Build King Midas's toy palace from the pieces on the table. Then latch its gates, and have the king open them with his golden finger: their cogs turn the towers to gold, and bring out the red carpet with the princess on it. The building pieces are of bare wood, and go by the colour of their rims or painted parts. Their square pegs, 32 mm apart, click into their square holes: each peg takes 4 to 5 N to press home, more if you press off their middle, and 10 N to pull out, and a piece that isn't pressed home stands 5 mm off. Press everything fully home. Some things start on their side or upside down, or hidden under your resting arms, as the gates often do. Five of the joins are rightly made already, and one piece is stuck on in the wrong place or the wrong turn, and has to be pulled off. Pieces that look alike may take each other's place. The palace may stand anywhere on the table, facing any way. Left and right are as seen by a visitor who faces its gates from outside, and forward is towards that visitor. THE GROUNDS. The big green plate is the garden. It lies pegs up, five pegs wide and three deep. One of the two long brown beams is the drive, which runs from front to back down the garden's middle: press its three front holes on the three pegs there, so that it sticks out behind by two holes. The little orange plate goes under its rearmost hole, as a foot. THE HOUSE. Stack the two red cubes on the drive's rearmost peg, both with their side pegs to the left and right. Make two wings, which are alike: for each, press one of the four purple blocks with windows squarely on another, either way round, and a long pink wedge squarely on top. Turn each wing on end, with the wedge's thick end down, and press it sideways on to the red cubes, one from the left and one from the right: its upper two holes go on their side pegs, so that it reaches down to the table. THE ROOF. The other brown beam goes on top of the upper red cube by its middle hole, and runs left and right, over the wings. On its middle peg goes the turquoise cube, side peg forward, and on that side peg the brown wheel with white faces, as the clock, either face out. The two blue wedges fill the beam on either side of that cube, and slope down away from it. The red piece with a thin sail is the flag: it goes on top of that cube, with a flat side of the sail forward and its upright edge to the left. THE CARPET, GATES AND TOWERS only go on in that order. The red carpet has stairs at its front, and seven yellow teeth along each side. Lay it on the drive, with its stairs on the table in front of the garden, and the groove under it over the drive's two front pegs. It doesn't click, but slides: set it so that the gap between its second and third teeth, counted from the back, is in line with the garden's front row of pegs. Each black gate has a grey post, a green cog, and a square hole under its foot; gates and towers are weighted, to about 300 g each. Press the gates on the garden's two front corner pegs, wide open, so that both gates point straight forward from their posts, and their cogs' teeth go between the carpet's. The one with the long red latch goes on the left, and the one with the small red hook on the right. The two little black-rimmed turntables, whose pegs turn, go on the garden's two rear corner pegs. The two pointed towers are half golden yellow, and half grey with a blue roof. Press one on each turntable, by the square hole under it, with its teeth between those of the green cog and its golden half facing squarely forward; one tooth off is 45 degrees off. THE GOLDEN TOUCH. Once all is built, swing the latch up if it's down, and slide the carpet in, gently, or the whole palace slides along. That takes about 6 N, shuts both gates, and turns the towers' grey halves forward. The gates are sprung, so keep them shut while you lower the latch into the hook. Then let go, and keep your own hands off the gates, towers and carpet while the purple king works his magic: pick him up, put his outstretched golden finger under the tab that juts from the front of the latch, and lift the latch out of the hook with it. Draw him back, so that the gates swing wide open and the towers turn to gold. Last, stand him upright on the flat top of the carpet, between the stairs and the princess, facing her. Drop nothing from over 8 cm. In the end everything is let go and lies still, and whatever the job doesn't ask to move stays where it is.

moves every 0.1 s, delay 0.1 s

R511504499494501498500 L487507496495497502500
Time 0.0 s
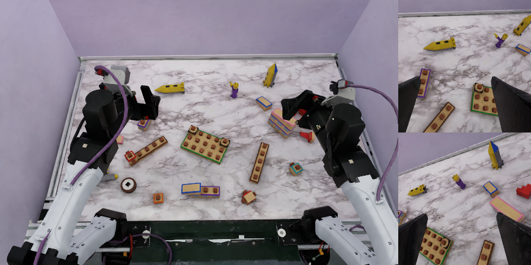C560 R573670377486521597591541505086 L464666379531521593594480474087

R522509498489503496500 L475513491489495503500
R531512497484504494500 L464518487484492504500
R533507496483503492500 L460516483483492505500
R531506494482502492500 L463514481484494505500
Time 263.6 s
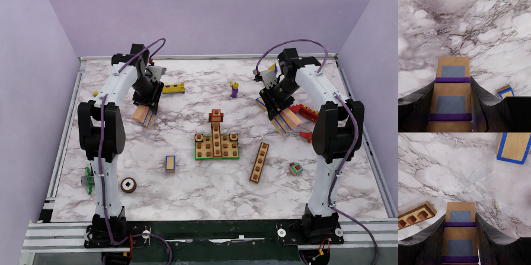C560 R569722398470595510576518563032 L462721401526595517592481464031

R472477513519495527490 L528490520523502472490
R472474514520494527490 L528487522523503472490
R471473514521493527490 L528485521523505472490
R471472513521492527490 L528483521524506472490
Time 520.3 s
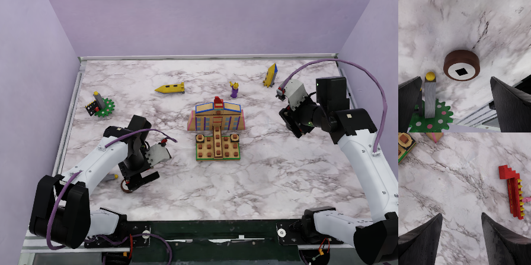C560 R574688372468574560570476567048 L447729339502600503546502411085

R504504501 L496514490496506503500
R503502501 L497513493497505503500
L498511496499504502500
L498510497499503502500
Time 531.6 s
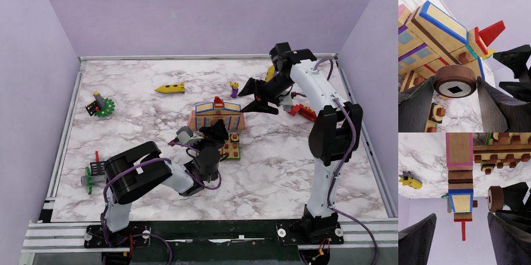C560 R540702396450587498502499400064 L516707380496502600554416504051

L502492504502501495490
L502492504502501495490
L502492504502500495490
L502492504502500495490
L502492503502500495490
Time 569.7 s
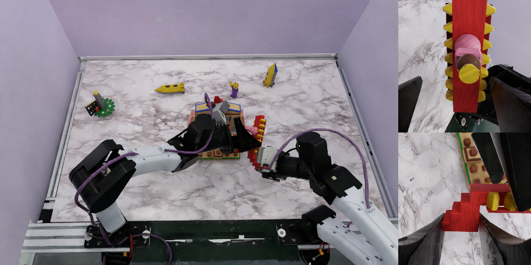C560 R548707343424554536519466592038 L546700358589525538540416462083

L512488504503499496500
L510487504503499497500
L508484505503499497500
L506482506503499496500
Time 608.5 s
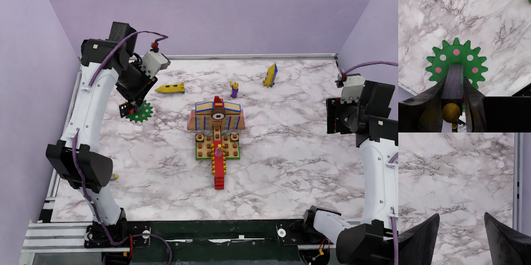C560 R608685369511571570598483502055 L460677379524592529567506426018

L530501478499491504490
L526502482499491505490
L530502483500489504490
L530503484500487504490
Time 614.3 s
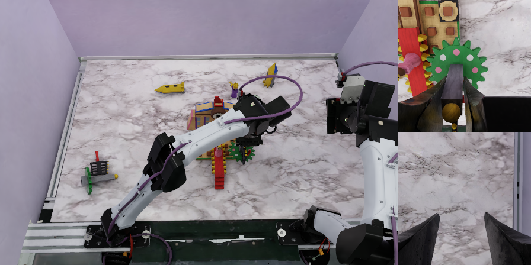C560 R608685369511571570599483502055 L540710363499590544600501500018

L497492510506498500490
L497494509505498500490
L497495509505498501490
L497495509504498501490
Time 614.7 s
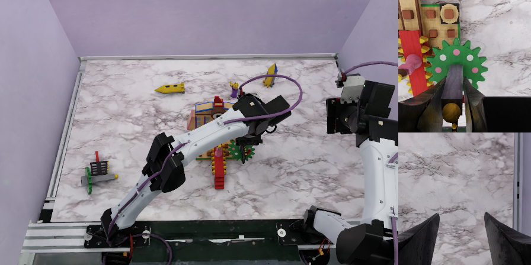C560 R608685369511571570599483502055 L539709364499589545600501500018

L497495509504498500490
L497495508504498500490
L497495508504498500490
L498495508504498500490
L498495508504498500490
L496498508504498500490
L495501508504498500490
L493504508503498500490
L493504509503498499490
L495503510503498498490
L496503509503499497490
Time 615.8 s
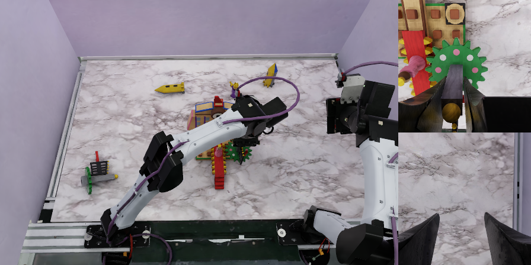C560 R608685369511571570599483502055 L537712364497590544600502501018

L498500508503499497490
L500501507504500497490
L503502506504500497490
L503505506504500496490
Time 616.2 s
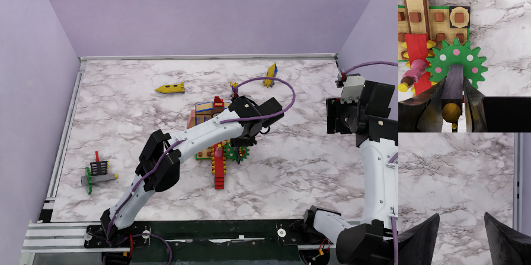C560 R608685369511571570599483502055 L536714365498589545600501502018

L503503506504500497490
L503500506503500497490
L504496506503500498490
L503495506503500498490
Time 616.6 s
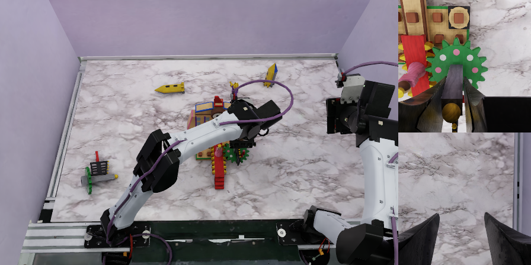C560 R608685369511571570599483502055 L536716365499589546600500502018

L502495505503500498490
L502495505503500498490
L502495505503500498490
L501496505
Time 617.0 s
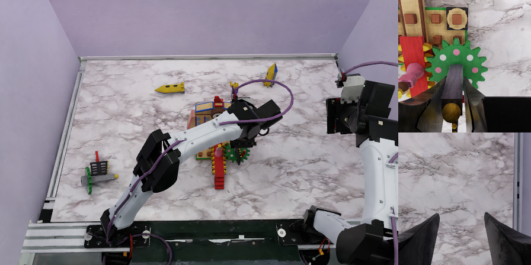C560 R608685369511571570599483502055 L536716365500589546600499502018

L500496504
L500497504
L500497504
L500498504
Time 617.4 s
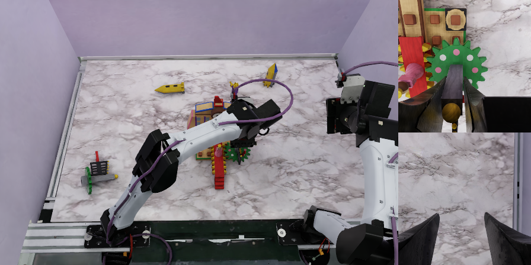C560 R608685369511571570599483502055 L537715365501588547600498502018

L500498504
L500498504
L499498504
L500498504
L500498504
L500498504
L499498504
L499498504
L499498503
L499498503
L499499503
L499498503
L499499503
L499498503
L499499503501501501490
L499500503
L499500503
L499500503
L499500503
L499500503
L499500503
L499500503
L500500503
L500500503
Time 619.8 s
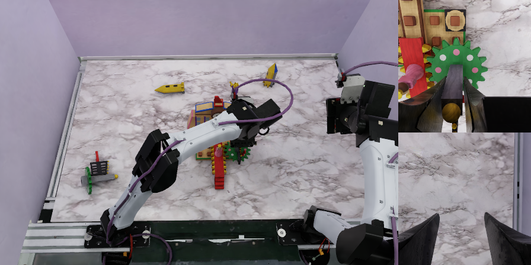C560 R608685369511571570599483502055 L537715366501588547600498501018

L500500502
L500500502
L500500502
L500500502
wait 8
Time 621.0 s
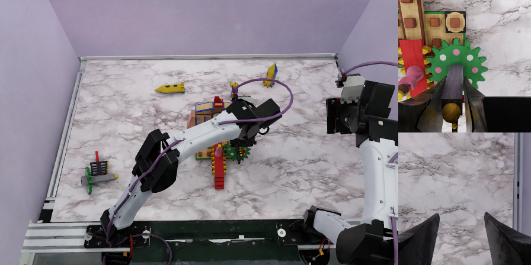C560 R608685369511571570599483502055 L537715366501588547600498501018

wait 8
L500503500
L500505500499500501490
L500506500
L499508500
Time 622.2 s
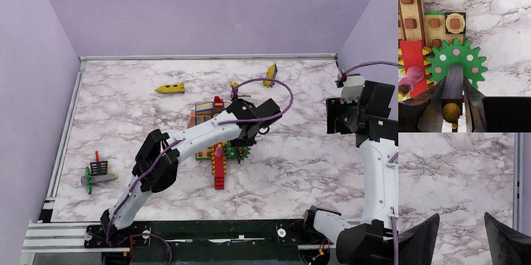C560 R608685369511571570599483502055 L537715367501588548600498501018

L500510500499500503490
L500512499498500503490
L500514499498500504490
L500517499498500504490
L499518499497500504490
L499521499497500505490
L496529495495500506490
L493536491493500507490
L490542487491500509490
L488547484489500510490
L484550481487501513490
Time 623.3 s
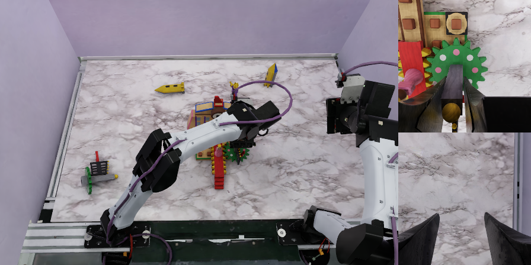C560 R608685369511571570599483502055 L536718366500588547600499502018

L481553478485501515490
L482549478486501514490
L482549479486501514490
L482548479486501513490
L482549479486501513490
L487537484489501510490
L491526489492500508490
L495515493496500505490
L499504498499500502490
L500498499499500501490
L501492500500500500490
L501493500
L501493500
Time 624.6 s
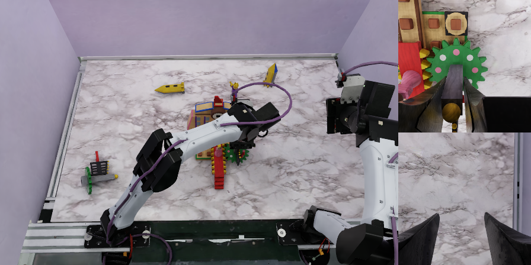C560 R608685369511571570599483502056 L536720366500588547600500502018

L501497500
L501500500
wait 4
L501500500500500501520
L501500500500500501520
L501500500500500501518
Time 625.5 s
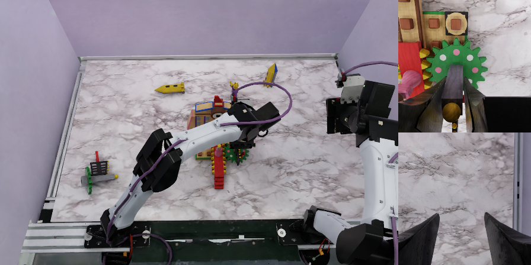C560 R608685369511571570599483502056 L537719367500588548600499502027

L499504497
L497508495497500502500
L497508495497500502500
L497508495497500502500
L499502489498503502500
L500496483499506501500
L501489474500510500540
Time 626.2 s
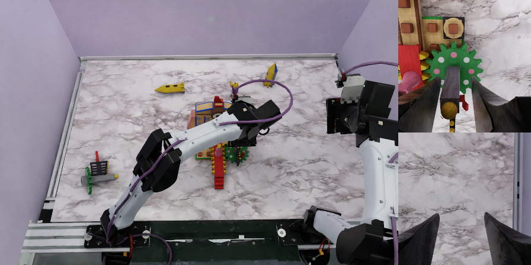C560 R608685369511571570599483502056 L537717368501587549600498502037

L500482468501513499540
L503475460502517498538
L505472457502519497511
L501473453503521497507
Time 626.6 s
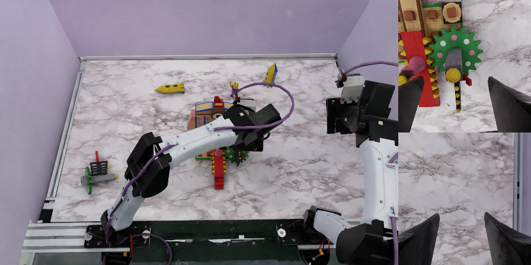C560 R608685369511571570599483502056 L537710360508586551600496491082

L498474450503523497500
L489476452504526499500
L485475456505527499500
L476480468506527503500
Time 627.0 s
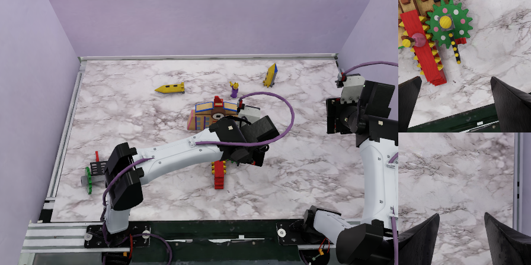C560 R608685369511571570599483502056 L534699347522582554595494470085

L470485476506526506500
L479495484504521507500
L476502491503519510500
L473506496503519512500
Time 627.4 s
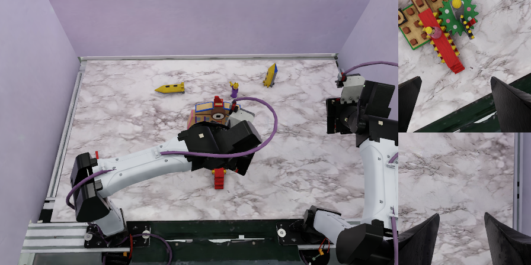C560 R608685369511571570599483502056 L524689342531577556588500452085

L472510497502517513500
L467507501503516514500
L464505506503515515500
L462510506502514516500
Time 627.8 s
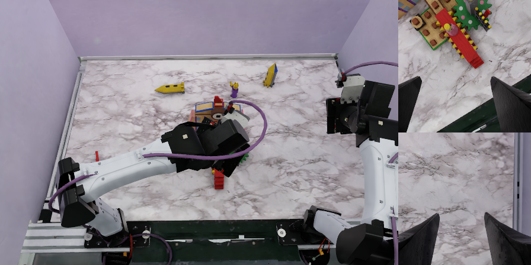C560 R608685369511571570599483502056 L516686343532575558580511441085

L459511506501514519500
L458512504501515520500
L461513503500514519500
L459514502500515520500
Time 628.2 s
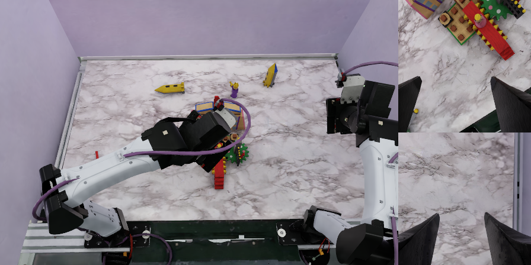C560 R608685369511571570599483502056 L503684347527575560572526436085

L457513502499515521500
L462513500499514519500
L461515500497514520500
L460517499497514522500
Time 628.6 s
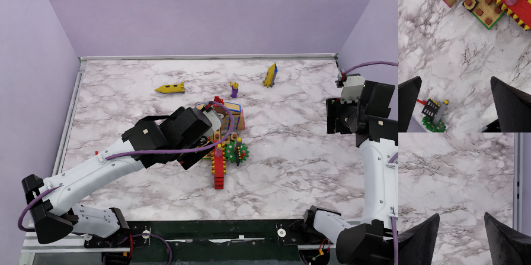C560 R608685369511571570599483502056 L490683350521576562561539431085

L464518499496513521500
L462522498493512522500
L460523499492510522500
L464524498491509521500
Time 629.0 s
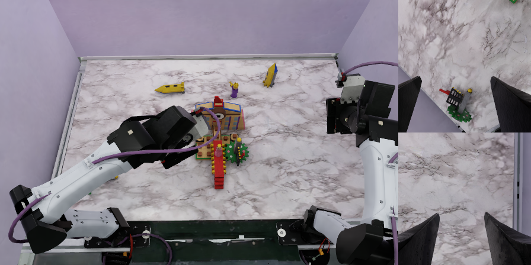C560 R608685369511571570599483502056 L477683352513577562548550428085

L463527496489508521500
L462528495487507522500
L466527495487505519500
L464529494484504520500
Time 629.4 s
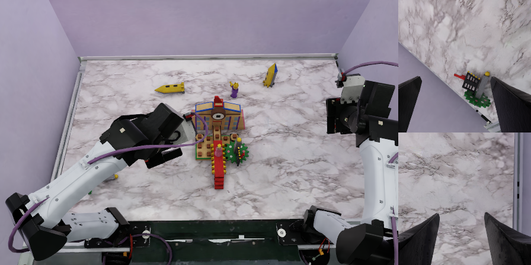C560 R608685369511571570599483502056 L465687353500581559537554424085

L462530493482503520500
L468528492483502517500
L466531490480501517500
L466533488478500518500
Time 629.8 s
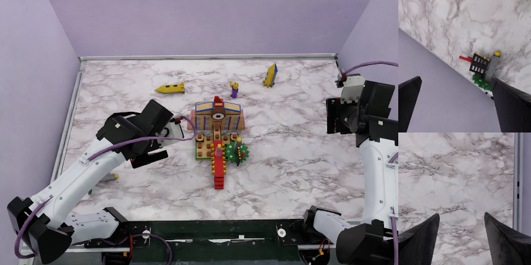C560 R608685369511571570599483502056 L454690353487585551529553420085

L472531489480499515500
L470532486477499515500
L467531484476498514500
L472528485478498512500
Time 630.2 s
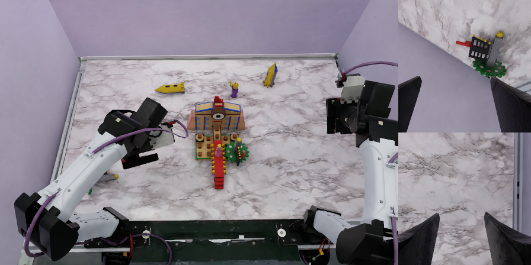C560 R608685369511571570599483502056 L444695352475588540526546415085

L470531481476498512500
L469532479475499511500
L471531480476498510500
L473533481478498508500
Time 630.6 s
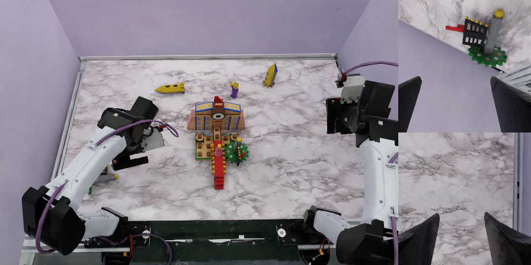C560 R608685369511571570599483502056 L435700349465590526527536411085

L479532483480500506500
L480532483482500505500
L486527486485501503500
L490525490488501502500
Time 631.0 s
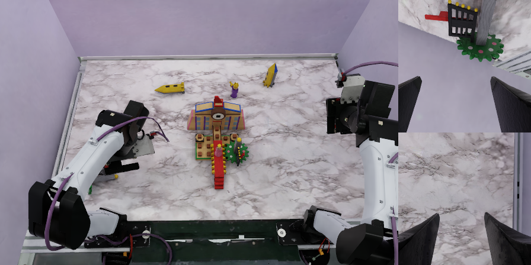C560 R608685369511571570599483502056 L427706346458590513528526407085

L493524492490501501500
L494525492491501500500
L495524492491501500500
L497521492491501500500
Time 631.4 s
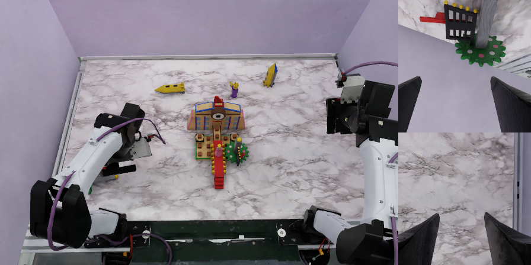C560 R608685369511571570599483502056 L425710346458590512527525407085

L498520492492501500500
L497521492492501500500
L496523490491500500500
L496521490491500500500
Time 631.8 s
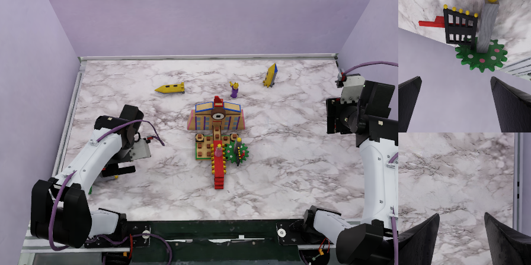C560 R608685369511571570599483502056 L423712346457590512526525407085

L498517491492500500500
L500515491491500500500
L501515490491500500500
L501515490491500499500
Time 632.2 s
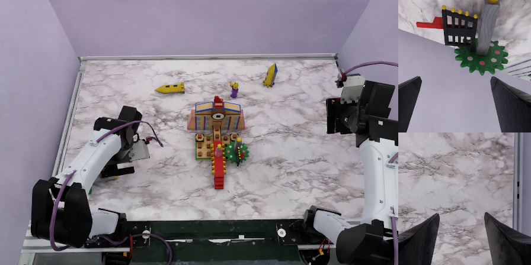C560 R608685369511571570599483502056 L423713346457590512526525407085

L501514489491500499500
L501514489491500499500
L500514489491500499500
L500514489491500499500
L501514489491500499500
L501514489491500499500
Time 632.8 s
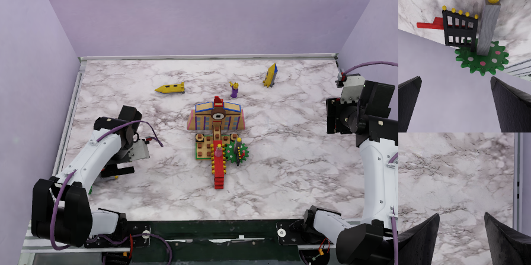C560 R608685369511571570599483502056 L422714346457590512526525407085

L501514489491500499500
L501514489491500499500
L501514489491500499500
L501514489491500499500
L502513490492500499500
L502509492494500499500
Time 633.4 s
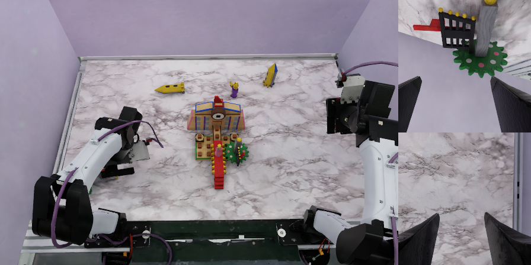C560 R608685369511571570599483502056 L422715346457590509526522406085

L503505494497500498500
L503503496
L503503496
L503502496
L502502496
L502502496
L502502496
L502502496
L503502496
L502501497
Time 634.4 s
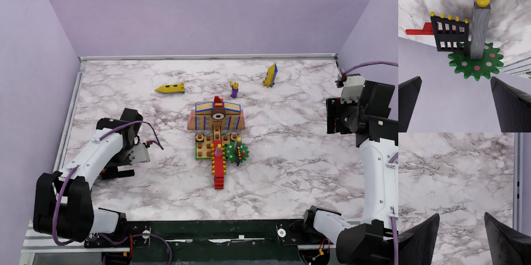C560 R608685369511571570599483502056 L422717345457590506526519405085

L502500497
L501500498
L501500498
L497505498
L494511498499499501500
L491515499
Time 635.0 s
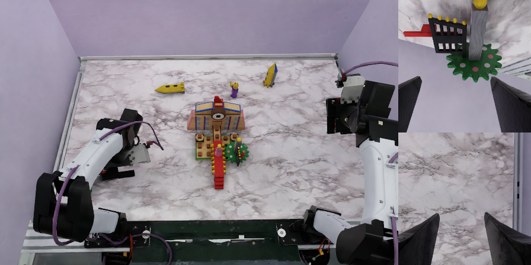C560 R608685369511571570599483502056 L422718344457590505526518405085

L491517503500499501500
L491516506
L492515507
L493514507
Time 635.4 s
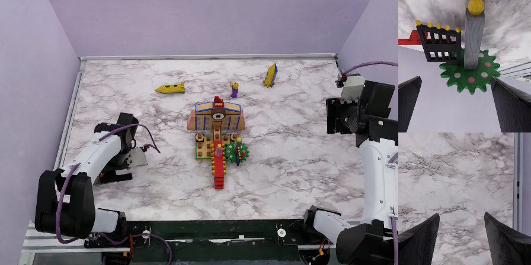C560 R608685369511571570599483502056 L419723343457590503528516405085

L494513507
L494513506
L495512506
L495510506
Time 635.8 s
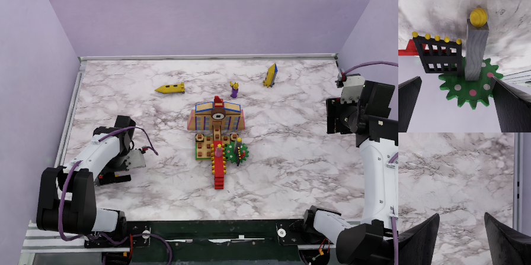C560 R608685369511571570599483502056 L417727343457590503528516405085

L495509506
L495508505
L495508504
L496506504
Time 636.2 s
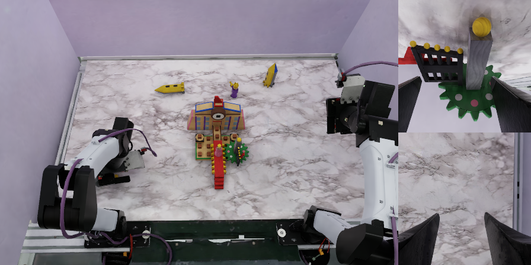C560 R608685369511571570599483502056 L416730344457590503528517405085

L497504504
L499502504
L499501503
L499501502
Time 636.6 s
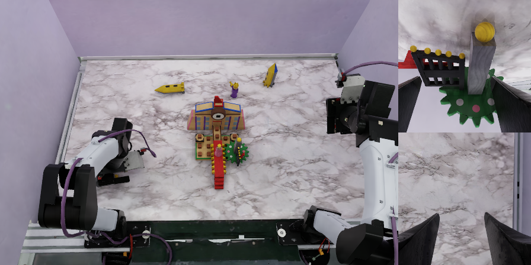C560 R608685369511571570599483502056 L415731344457590504528517406085

hold
hold
L499501501500500501460
L499501501500500501460
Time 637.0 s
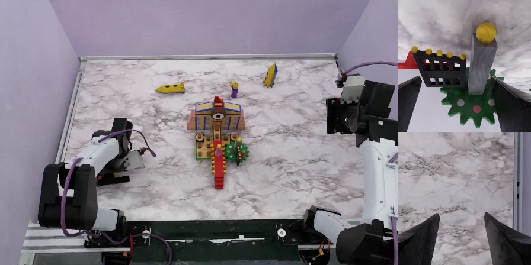C560 R608685369511571570599483502056 L415731344457590504528518405080

L499500500500500501460
L499500500500500501460
L499500500500500501460
L499500500500500501460
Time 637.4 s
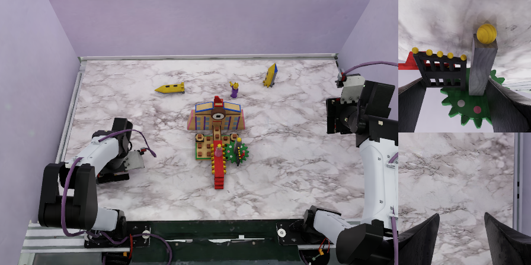C560 R608685369511571570599483502056 L415731345457590504527518405071

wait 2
L499492501
L499485502
L500468504501499501490
L500451506503498501490
L500447515511495502490
L501450519519492504490
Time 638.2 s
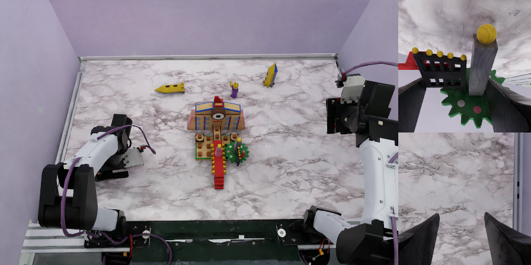C560 R608685369511571570599483502056 L416726346457590505528518406071

L501465520522490505490
L501474522524488506490
L501478528527487505490
L501478535531487505490
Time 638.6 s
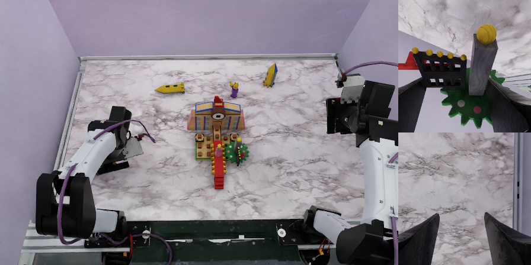C560 R608685369511571570599483502056 L416719350456589514535531412071

L501478538533486504490
L501478539534486504490
L501480539534486503490
L501481539534486503490
